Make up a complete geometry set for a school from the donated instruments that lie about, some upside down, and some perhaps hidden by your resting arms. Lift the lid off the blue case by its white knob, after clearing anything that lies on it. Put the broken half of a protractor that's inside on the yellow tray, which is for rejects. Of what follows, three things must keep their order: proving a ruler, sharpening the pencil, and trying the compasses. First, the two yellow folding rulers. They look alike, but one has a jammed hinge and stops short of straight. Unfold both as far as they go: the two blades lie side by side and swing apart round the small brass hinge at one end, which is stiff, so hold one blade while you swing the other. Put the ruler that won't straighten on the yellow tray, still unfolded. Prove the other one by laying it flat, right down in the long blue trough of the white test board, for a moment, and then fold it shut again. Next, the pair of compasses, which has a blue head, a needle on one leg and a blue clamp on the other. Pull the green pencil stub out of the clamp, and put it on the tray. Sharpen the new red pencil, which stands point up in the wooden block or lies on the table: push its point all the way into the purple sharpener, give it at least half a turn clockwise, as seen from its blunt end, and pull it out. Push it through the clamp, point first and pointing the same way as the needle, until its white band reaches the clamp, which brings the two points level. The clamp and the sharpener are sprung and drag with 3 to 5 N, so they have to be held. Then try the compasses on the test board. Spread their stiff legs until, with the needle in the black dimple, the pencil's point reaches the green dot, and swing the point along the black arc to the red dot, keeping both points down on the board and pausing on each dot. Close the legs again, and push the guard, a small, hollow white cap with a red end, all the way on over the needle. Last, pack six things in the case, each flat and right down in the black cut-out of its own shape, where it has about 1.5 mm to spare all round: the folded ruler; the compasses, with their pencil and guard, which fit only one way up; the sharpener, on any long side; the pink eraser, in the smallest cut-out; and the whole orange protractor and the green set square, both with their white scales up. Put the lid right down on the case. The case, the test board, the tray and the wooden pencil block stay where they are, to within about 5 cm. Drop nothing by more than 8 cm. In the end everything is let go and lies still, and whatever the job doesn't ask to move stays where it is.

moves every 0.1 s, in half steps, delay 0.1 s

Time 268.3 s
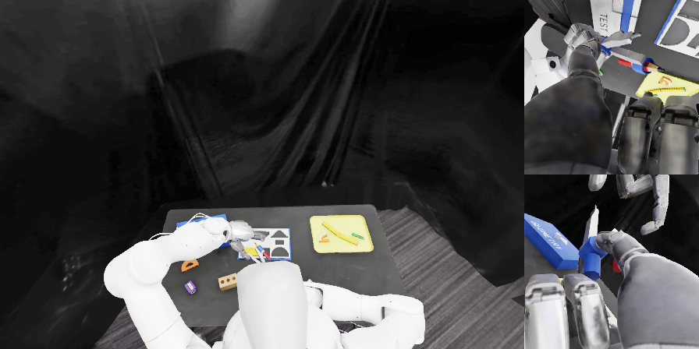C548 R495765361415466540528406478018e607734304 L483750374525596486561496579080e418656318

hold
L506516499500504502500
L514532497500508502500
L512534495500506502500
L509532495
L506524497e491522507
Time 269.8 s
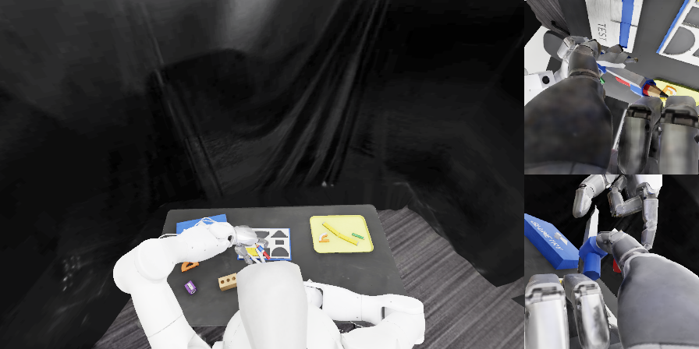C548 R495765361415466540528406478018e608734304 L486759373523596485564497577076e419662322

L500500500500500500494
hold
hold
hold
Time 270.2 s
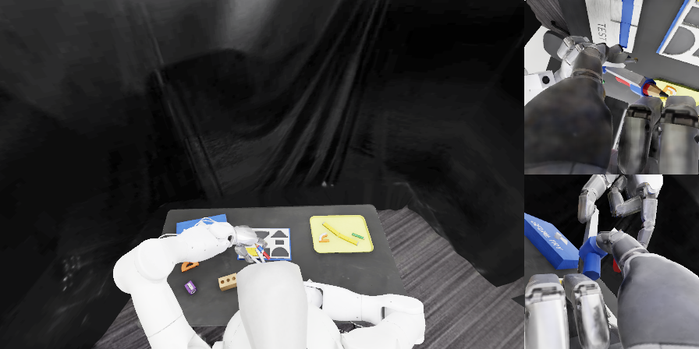C548 R494765361415466540528406478018e608734304 L486759373523596485564497577063e419662322

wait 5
L498498498507484495460
L494494495511466489460
L492492497511466489462
L496490500509472491462
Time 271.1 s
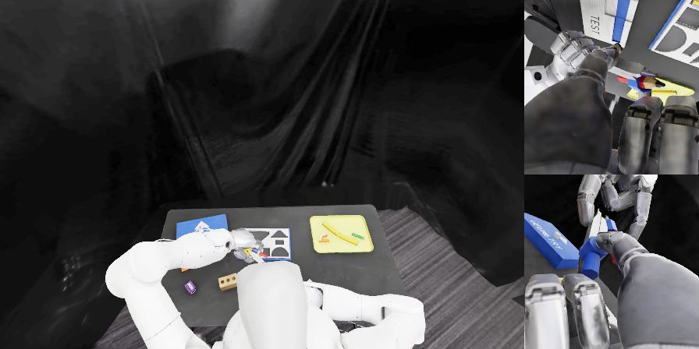C548 R495765362415466540527406478018e608734304 L485759372528596493551491585041e416661319

L500492504507486495462
R496500496 L503494506502496496490
R496500496 L503494506
R496500496 L503494506
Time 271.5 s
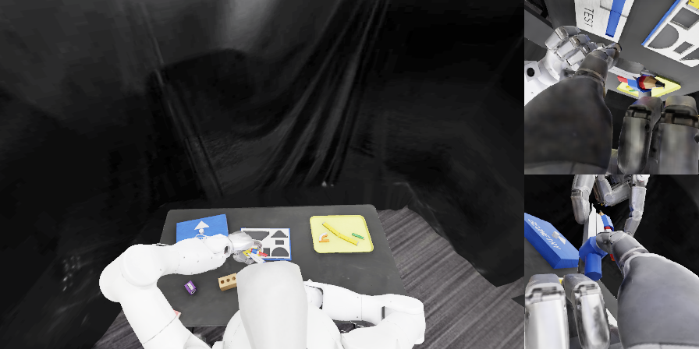C548 R495765362415465540527407477018e608734304 L484759371531595498544488589041e413661317

R496500496 L503494506
R496502496 L503494506
R496502496 L503494506
R496500496 L503494506
R496500496 L503494506
R496502496 L503494506
R497502494 L501494506
R497500494 L502494504
R496500496 L504494504
R496502496 L503494506
R496502496 L503494506
R496502496 L503494506
R496502496 L501494506
R497502494500498502519 L501494506
R497502494500498502519 L503494506
R496502496498498500513 L503496506
L500500500
hold
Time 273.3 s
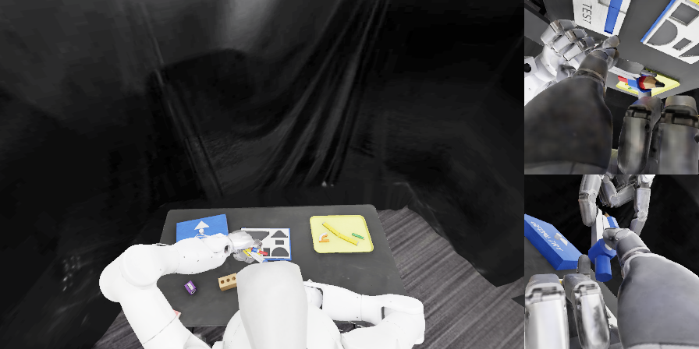C548 R494765361415465540528407478031e607734304 L485758372532595499543486589041e413661317

hold
hold
hold
hold
L500500500500500500467
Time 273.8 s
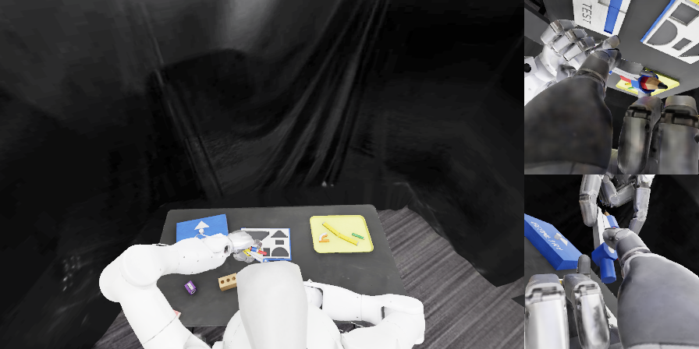C548 R494765361415465540528407478031e608734304 L485758372532595499543486589036e413661317

L500500500500500500467
R515506493500500500507 L500500500500500500467
R529512487500500500507
R536516481
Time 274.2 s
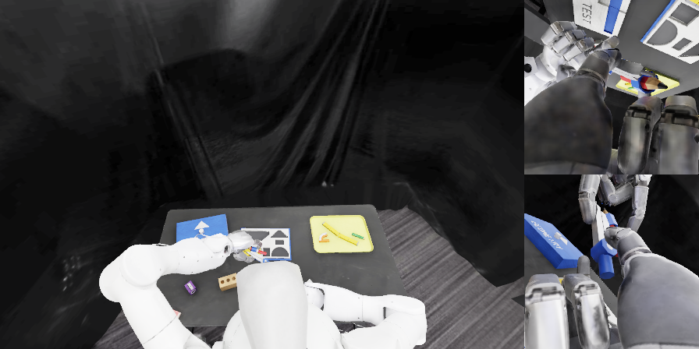C548 R497766361415465540528407478035e609733303 L485758372532595499543486589036e413660317

R538516481
R521510490 L500454502478482494490
R504502498 L500408502457462490490
L500410504453458488490
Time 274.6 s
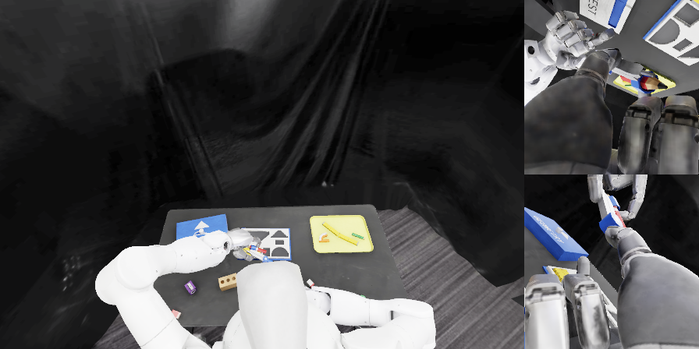C548 R502768358415465540528406478037e612731300 L485751372535593491533497594036e412659314

L500430504451458488490
L500464504451458488490
L500492502451458488490
L500532500449458487490
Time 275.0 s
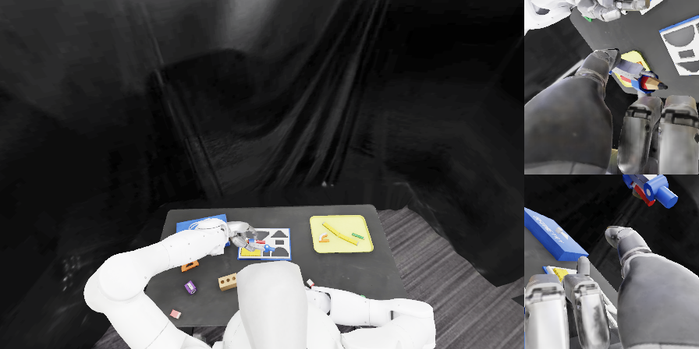C548 R502768358415465540528406478037e612731300 L485739373550582472502531595036e409656310

L500560502451460488490
L500588500451460490490
L500604500449458489490
R508488527520512496500 L500562498470476493490
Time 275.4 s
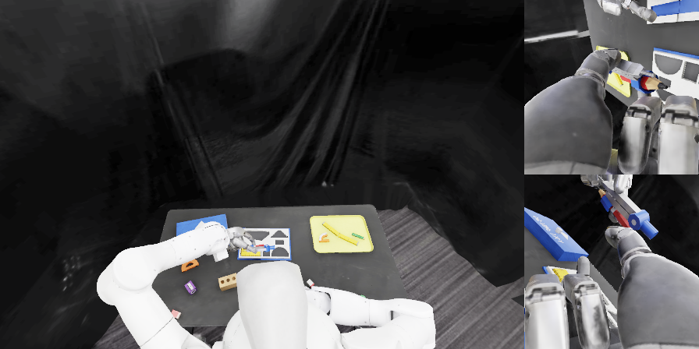C548 R502768358415465540528407478037e612731301 L485754374568563463479565573036e410663316

R513476555543524494500 L500516498494496497490
R512474563547526492500
R512476563545526492500e466540493 Le508492503
R507486535524514496500e479530486 Le508492503
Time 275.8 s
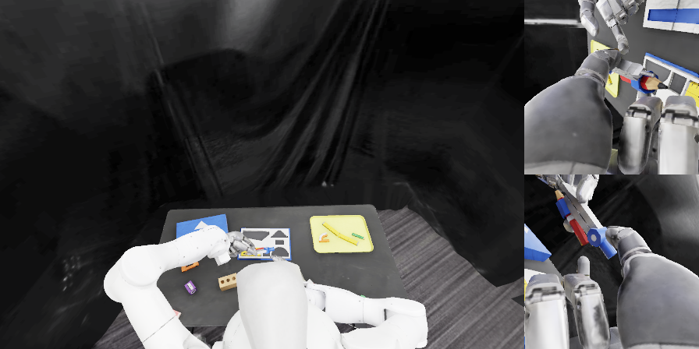C548 R505763369420457542517417447037e608735302 L484759374572559463476571566036e411667319

R502500504
hold
hold
hold
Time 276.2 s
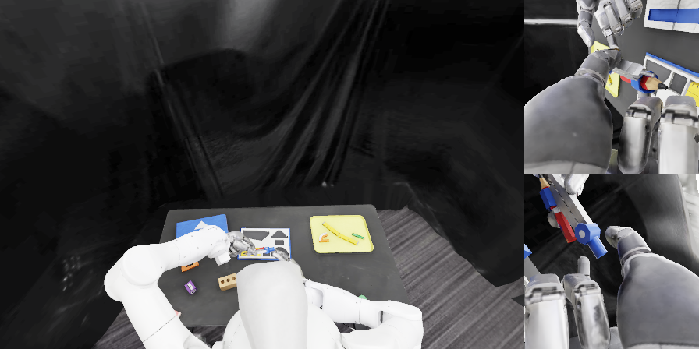C548 R505762372421455542515420442037e606738300 L485759374572559463476571566036e412667319

hold
hold
hold
R494504503505502509500
R488506505509504515500
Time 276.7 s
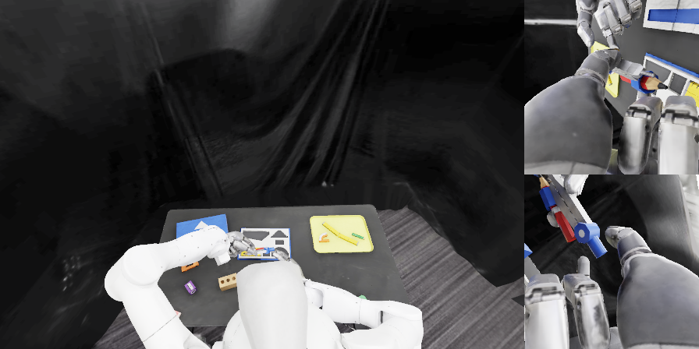C548 R505762372422454542515421441037e605739300 L485759374572559463476571566036e412666319

R484504503509504517500
R488502501507504513500e466540471
R490500503505502509500e473538463
R490500503501502506500
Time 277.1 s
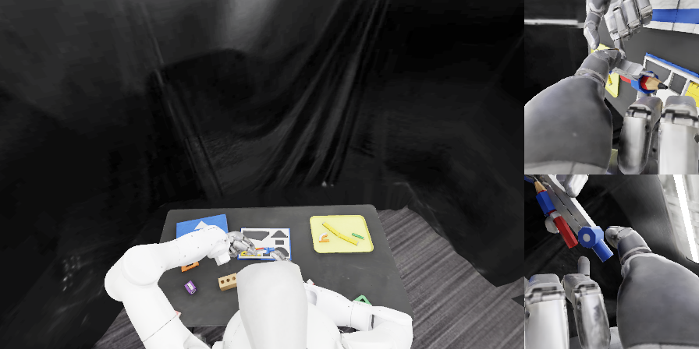C548 R502763373428444541521426436037e599745298 L485759374572559463476571566036e412666319

R492496503502502504500
R494496503504502504500
R492496503e480522474
R492496503502500504500e479526466
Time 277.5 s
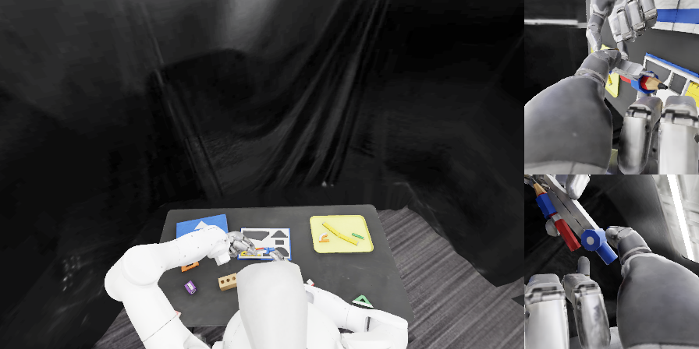C548 R501762374430441541523428434037e596748296 L485759374572559463476571566036e412666319

R494500501
R496498502
R491492505e483514484
R483486511e476518482
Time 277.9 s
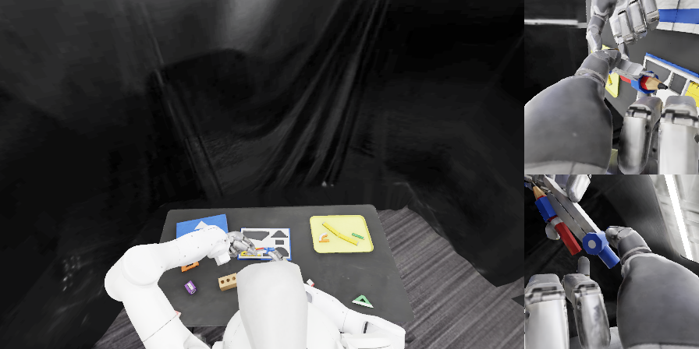C548 R499762374431440540524429434037e593751292 L485759374572559463476571566036e412666319

R490492505
hold
hold
hold
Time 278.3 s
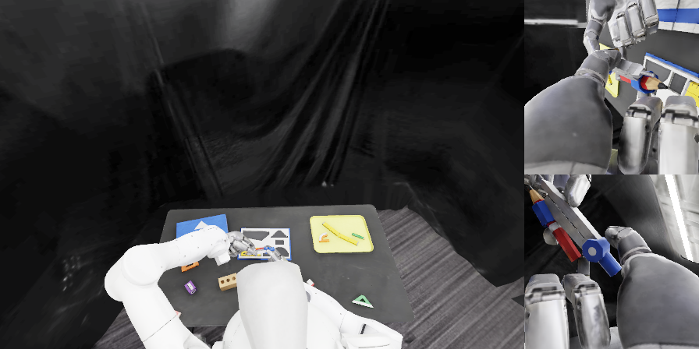C548 R498760375431440540524429434037e590753290 L484759374572559463476571566036e412666319

R498500500502500500461
R500500500502500500461
R498500498500500500482 L502498500
R498500498500500500482 L502498500
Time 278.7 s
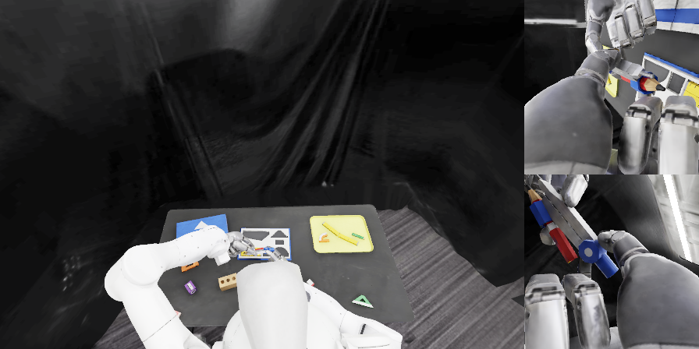C548 R498760375431439540524429434021e590753290 L484759374571559463476571566036e412666319

R500500500500500500482 L502498500
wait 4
L502498498500500500524
L502498498500500500524
L500500500500500500518
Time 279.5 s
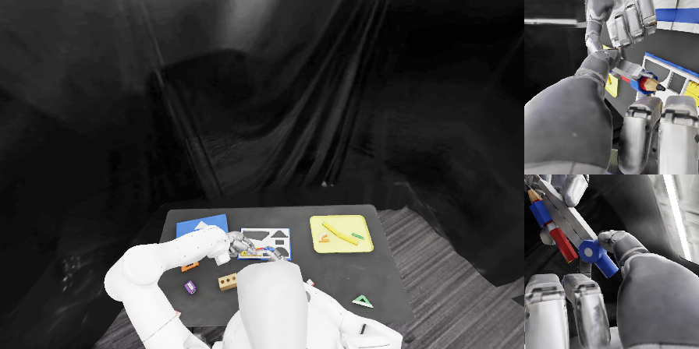C548 R498760375431439540524429434021e590753290 L485758374572559463476571566044e412666319

L496504502
hold
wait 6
L487490507
L475478512
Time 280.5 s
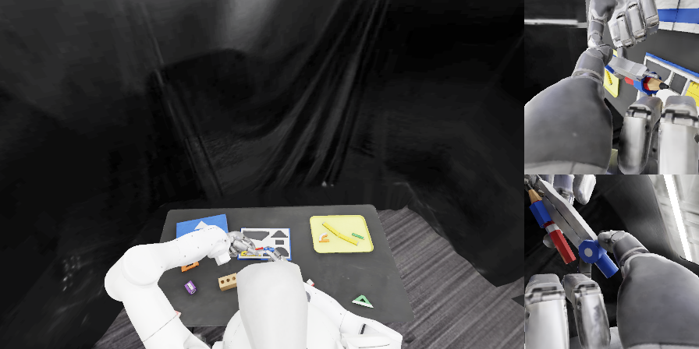C548 R498760375431439540524429434021e590753290 L485758374572559463476571566054e412666319

L470474515
Re488510481 L468474517
R538502497514490475490e539482487 L514502499513518507500
R577504495527480450490 L560532481525536512500
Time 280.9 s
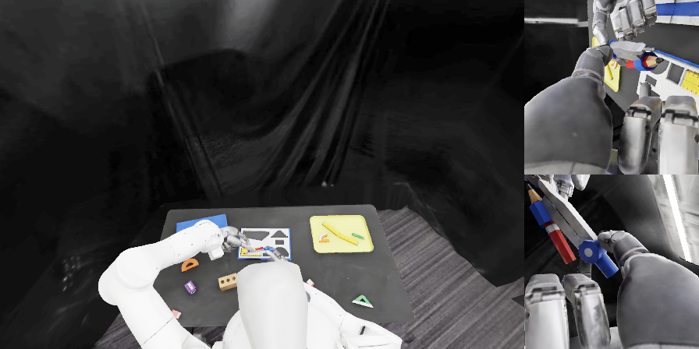C548 R499760375428441537522430432021e592752288 L480754377570561462477569569054e411665318

R595502498531478441490 L577542473527542514500
R593500496531478441490 L577542475529542515500
R591502498531478443490 L575542475529542515500
R591502498531478443490 L575542473529542515500
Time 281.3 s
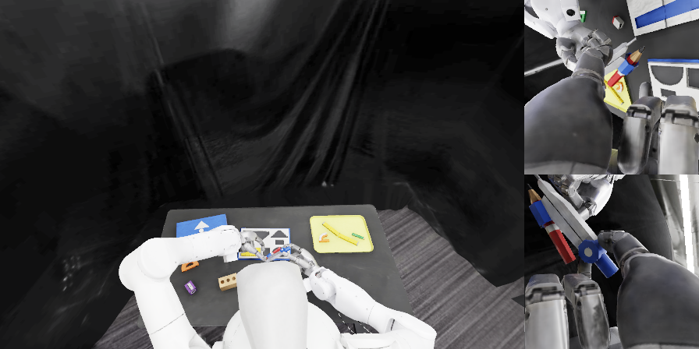C548 R518760374405471513507441419021e612736291 L495763372549577459494550586054e423665325

R591502496531478441490 L577542473529542515500
R591502496531478441490 L575542473529542515500
R591502498531478441490 L575542475529542515500
R589502498531478441490 L575542475527542514500
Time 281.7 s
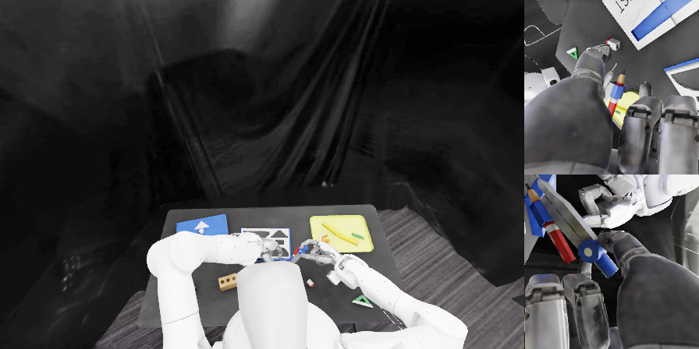C548 R538760373401514494501461408021e623718290 L511772366527590465519530593054e439666331

R591502498531480443490 L575544473527542514500
R591500498531480443490 L575544473529542515500
R591500498531478441490 L575542473529542515500e568536508
R589502498531478441490 L575542475529540515500e554546507
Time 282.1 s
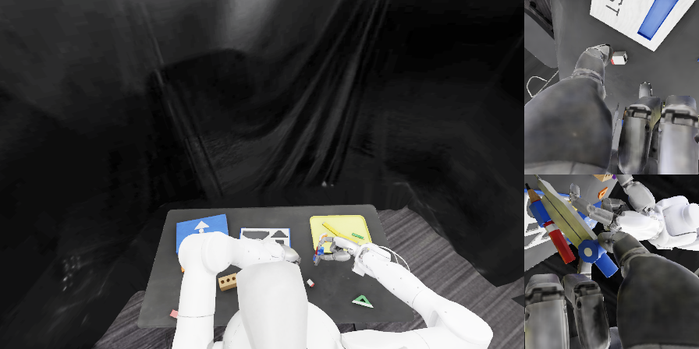C548 R558761372419557487505484401021e629704287 L527782361508598481546514588054e457671334

R589502498531478441490 L573544474529540515500
R590500500533478441490 L575544473529542515500
R590500500533478441490 L575544473527540514500e501612512
R588500500531478443490 L573544472527540514500e500626502
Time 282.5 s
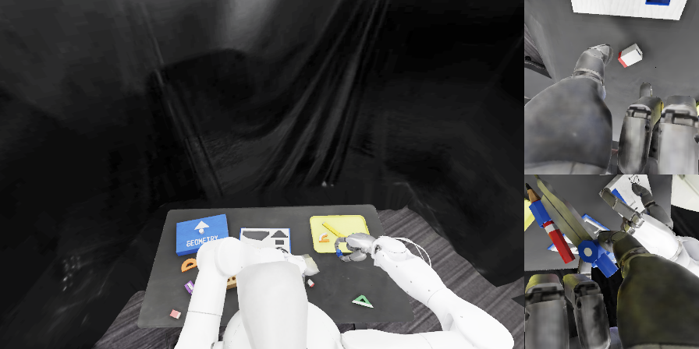C548 R577761371454588493519503402021e631694282 L543791355493600504571502570054e465685336

R550498503519488468490 L538524483515522507500
R512498505507498493490 L507506493
R502500504
R502500504
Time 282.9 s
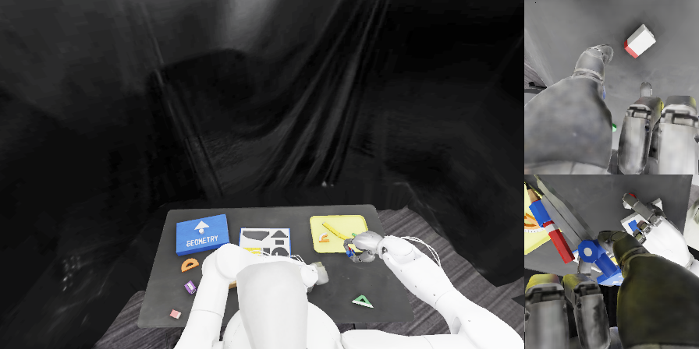C548 R586761371471596501528509404021e631689280 L550795353490598514580499560054e465699336

R500500504
R500500504
R502500504
hold
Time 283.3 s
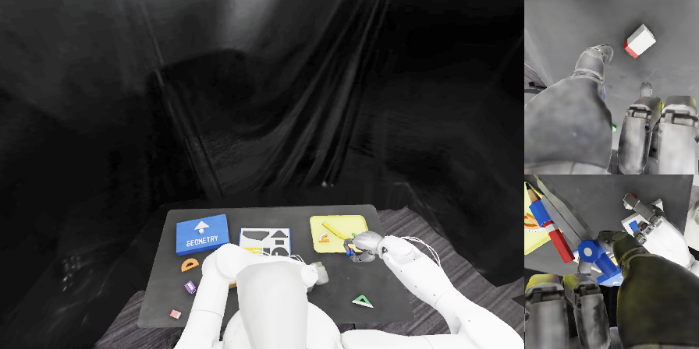C548 R586761371472596501528509404021e631689280 L550795353490598514580499560054e465699336

hold
hold
L496518502498494502481
L494534503498488502481
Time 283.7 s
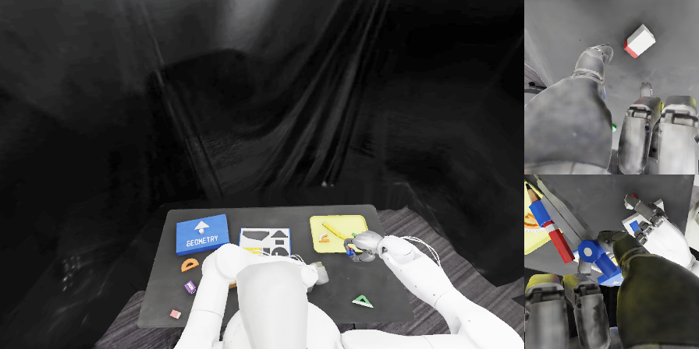C548 R586761371472596501528510404021e631689280 L550795353490598514580499560054e465699336

L494536501498494502494
L498532502e484550495
L500524500e478552494
L496520498
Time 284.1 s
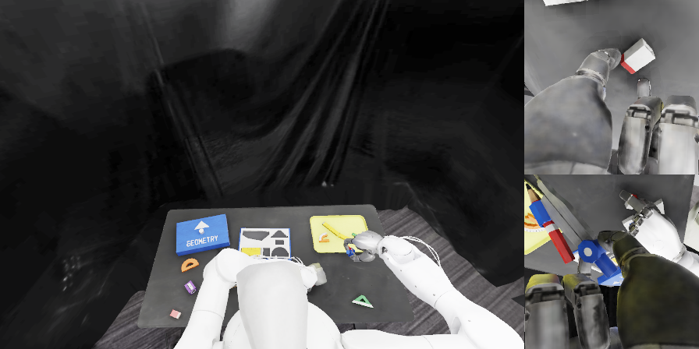C548 R586761371472596501528510404021e631689280 L549803354488598513577501564036e464707335

L498512500
L500506500
Le486522495
Le486522497
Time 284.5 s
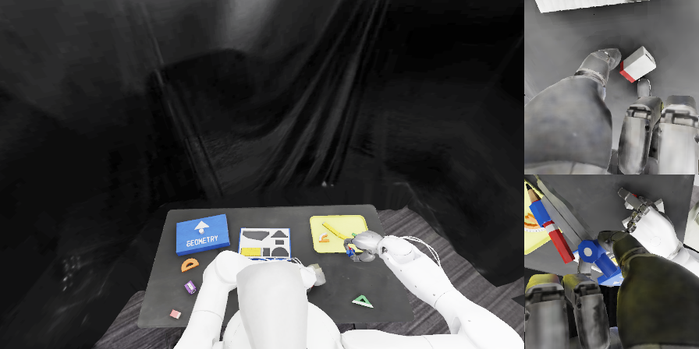C548 R586761371472596501528510404021e631689280 L549805354488598513577501564036e463710334

L498504498
hold
hold
hold
